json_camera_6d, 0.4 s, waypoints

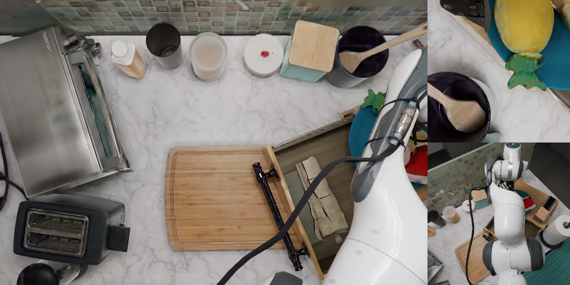R 440 -91 832, 0 4 100, -42 91 -4, 87. Camera 1070, -1 -5 -100
{"arm": {"position": [0.440, -0.091, 0.832], "rotation": [0.909, 0.417, -0.018, -0.418, 0.908, -0.039], "gripper": 0.087}}

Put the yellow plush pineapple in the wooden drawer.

{"arm": {"position": [0.447, -0.086, 0.910], "rotation": [0.890, 0.456, -0.023, -0.456, 0.889, -0.041], "gripper": 0.087}}
